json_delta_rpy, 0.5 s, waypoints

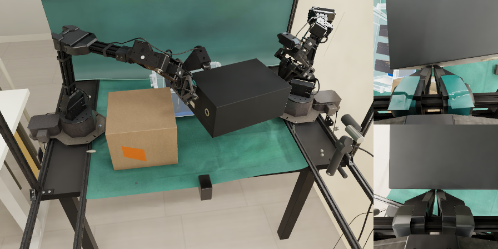R -112 -304 267, -19 54 -82, 95 32 -1, 0. L -140 20 281, 37 -50 -78, -93 -19 -32, 0. Camera -985 157 909, 73 -10 -68, -14 -99 0

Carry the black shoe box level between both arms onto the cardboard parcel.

{"right": {"position": {"x": 11.1, "y": 74.9, "z": 85.7}, "rotation": {"roll": 3.9, "pitch": 0.8, "yaw": -0.8}}, "left": {"position": {"x": 20.2, "y": 47.8, "z": 69.7}, "rotation": {"roll": -4.3, "pitch": -1.7, "yaw": 0.8}}}
